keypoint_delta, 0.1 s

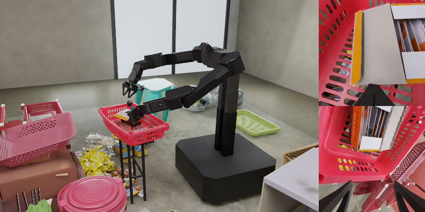R -233 628 1942, -41 85 -34, -41 -50 -76, 69. L -195 750 1755, -51 70 50, 71 0 71, 0. Camera 797, 0 34 94, 100 0 0

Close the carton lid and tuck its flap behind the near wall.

R500500500502502503498498497 L497463498496495506496495505
